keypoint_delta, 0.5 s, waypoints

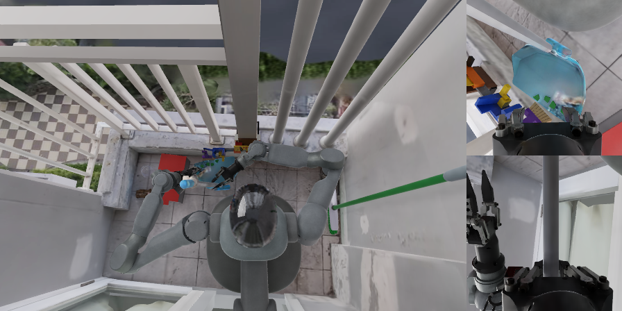R -198 1331 208, -80 15 -59, 60 12 -79, 23. L -298 1461 310, 37 87 33, -68 50 -53, 61. Camera 1834, -6 96 27, 100 7 0

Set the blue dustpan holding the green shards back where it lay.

R500500500514502482486497518 L488466507580467390550484440
